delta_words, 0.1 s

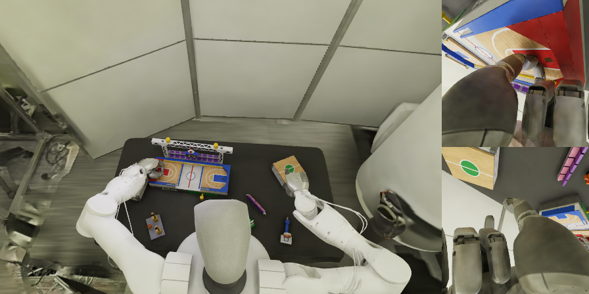R 333 1103 529, 9 87 49, -15 49 -86, 27, tips -49 -72 197, -46 -106 197, -28 -73 99, -8 -77 94, 10 -84 84. L -282 1254 646, 41 90 11, -18 -4 98, 0, tips -41 90 185, -42 95 185, -28 77 99, -7 79 94, 11 85 83. Camera 1320, 2 84 54, 100 -2 0

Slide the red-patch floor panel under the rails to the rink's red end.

R right 0 tipaway 0 open 1t500499500i500500500r500500500 L left 5 down 3 near 2 tipaway 0t500500500i500500500m500500500r500500500
